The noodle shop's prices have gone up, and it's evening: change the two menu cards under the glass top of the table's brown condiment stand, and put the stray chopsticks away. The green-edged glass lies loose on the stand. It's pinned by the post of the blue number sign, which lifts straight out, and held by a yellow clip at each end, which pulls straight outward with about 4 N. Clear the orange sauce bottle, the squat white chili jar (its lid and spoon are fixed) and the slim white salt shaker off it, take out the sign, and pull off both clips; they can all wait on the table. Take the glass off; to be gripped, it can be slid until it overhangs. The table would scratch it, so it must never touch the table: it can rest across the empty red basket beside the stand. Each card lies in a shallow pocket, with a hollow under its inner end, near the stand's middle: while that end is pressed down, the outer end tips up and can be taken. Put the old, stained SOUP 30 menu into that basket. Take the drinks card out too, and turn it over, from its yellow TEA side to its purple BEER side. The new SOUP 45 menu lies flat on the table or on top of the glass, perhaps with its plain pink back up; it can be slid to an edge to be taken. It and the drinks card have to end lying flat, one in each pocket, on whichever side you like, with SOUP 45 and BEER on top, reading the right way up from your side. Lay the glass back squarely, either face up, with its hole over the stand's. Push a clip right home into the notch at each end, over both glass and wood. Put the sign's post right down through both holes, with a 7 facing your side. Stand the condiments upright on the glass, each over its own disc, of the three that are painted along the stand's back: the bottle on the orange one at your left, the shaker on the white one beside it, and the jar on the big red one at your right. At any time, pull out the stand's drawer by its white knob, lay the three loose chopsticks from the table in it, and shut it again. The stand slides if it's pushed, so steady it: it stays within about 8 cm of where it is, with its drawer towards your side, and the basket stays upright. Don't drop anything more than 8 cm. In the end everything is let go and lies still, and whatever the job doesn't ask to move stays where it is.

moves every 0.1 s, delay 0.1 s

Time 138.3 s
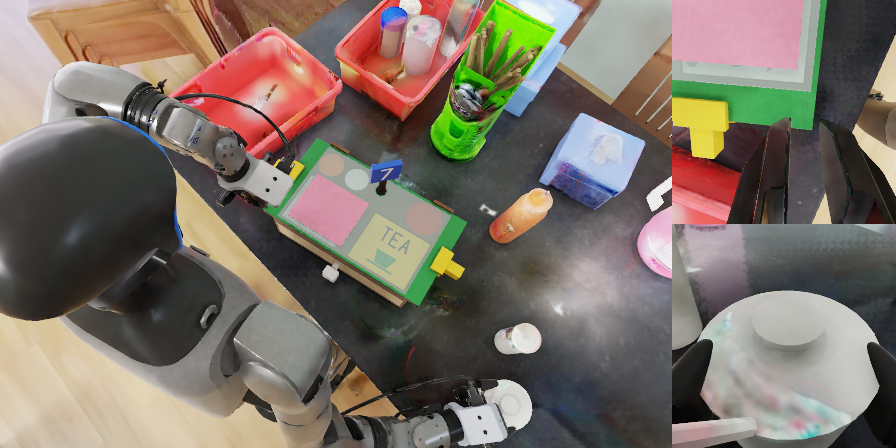C570 R572694242593521529530501404059e495655233 L471670322531595492450509414015e421614336

R495509492498501504490
R495509492498502504524
R495509492498502504524
R497504494498501502517
R499500495
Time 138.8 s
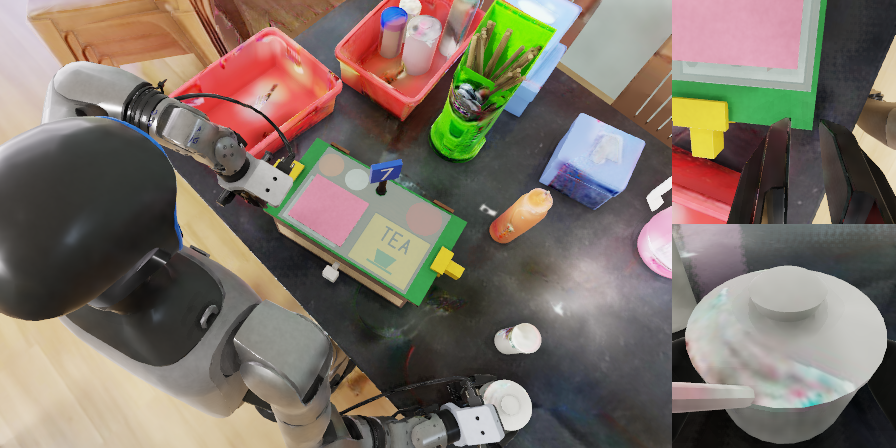C570 R571697242593525528528503404080e494655233 L471670322531595492450509414015e421614336

R499500495
R499499495
R499499495
R486493491
R473488487
R476486490
